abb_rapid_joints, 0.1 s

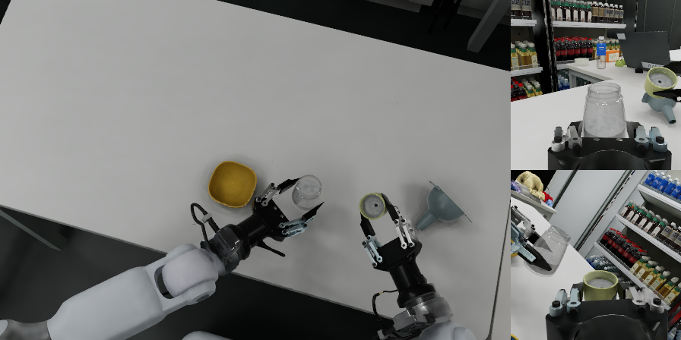R joints -67 47 7 113 -2 -6 -8, 508 -82 138, 80 59 -14, 55 -60 58, 48. L joints 55 -46 12 -113 -39 13 -11, 510 36 95, 78 -56 -26, -58 -81 0, 62. Camera 151 36 1272, 30 9 -95, 29 -96 0
T_ROB_R: MoveAbsJ [-66.7,47.0,7.4,113.2,-1.8,-5.9,-7.7], vmax, fine, tool0;
T_ROB_R: g_MoveTo 47.9;
T_ROB_L: MoveAbsJ [54.9,-46.3,12.2,-112.7,-39.0,13.3,-11.3], vmax, fine, tool0;
T_ROB_L: g_MoveTo 61.8;

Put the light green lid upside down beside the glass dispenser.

T_ROB_R: MoveAbsJ [-70.2,55.4,9.3,112.6,9.9,-13.6,-6.0], vmax, fine, tool0;
T_ROB_R: g_MoveTo 3.5;
T_ROB_L: MoveAbsJ [58.2,-51.8,13.4,-113.5,-35.3,14.2,-23.0], vmax, fine, tool0;
T_ROB_L: g_MoveTo 21.3;
